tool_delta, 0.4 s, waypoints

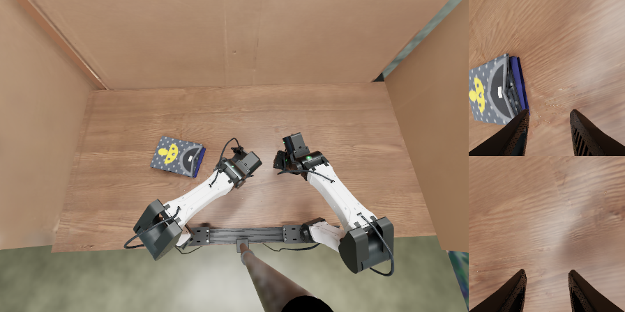R 180 806 257, -18 93 31, 93 26 -25, 39. L -47 798 235, -24 85 47, 78 46 -43, 39. Camera 930, -1 94 33, 100 1 0

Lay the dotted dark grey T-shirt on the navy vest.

R500500500500500500501 L510506490497501496501
